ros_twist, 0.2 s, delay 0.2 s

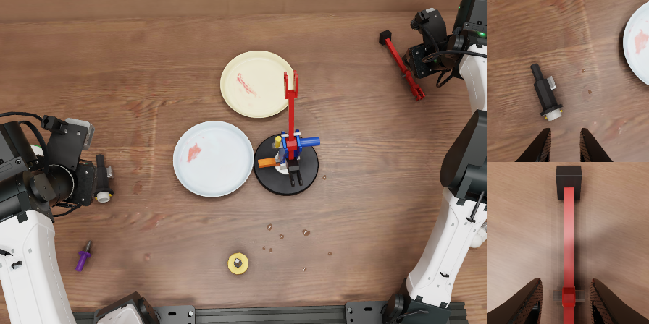R 570 -356 69, 49 18 -85, 36 -93 1, 33. L 269 326 213, 49 -7 -87, -22 -97 -4, 20. Camera 36 40 917, 32 1 -95, -2 -100 -1

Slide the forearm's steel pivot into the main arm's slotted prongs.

right_twist: {linear: {x: 0.018, y: 0.002, z: -0.050}, angular: {x: 0.00, y: 0.00, z: 0.00}}
right_gripper: {position: 0.033}
left_twist: {linear: {x: 0.000, y: 0.000, z: 0.000}, angular: {x: 0.00, y: 0.00, z: 0.00}}
left_gripper: {position: 0.020}
